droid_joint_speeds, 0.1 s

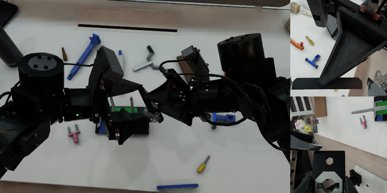R joints 25 102 108 -55 -44 53, 349 -10 312, 12 83 -55, -14 -53 -84, 36. L joints -25 88 81 -19 47 -3, 346 12 322, 24 -92 -30, -85 -35 39, 86. Camera 149 0 765, 42 2 -91, 5 -100 0

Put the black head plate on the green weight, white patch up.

[0.00, 0.00, 0.00, 0.00, 0.00, 0.00, 1.00, -0.03, 0.04, 0.02, 0.03, -0.03, -0.02, 0.03]
